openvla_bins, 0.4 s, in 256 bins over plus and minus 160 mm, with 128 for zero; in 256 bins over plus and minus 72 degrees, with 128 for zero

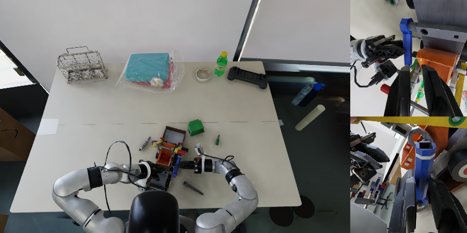R 19 204 937, -99 0 14, 14 -2 99, 15. L -52 204 883, 63 6 77, -74 -25 63, 14. Camera 995, 1 -48 -88

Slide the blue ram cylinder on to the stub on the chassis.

129 128 133 115 125 130 0 128 128 128 128 128 128 42
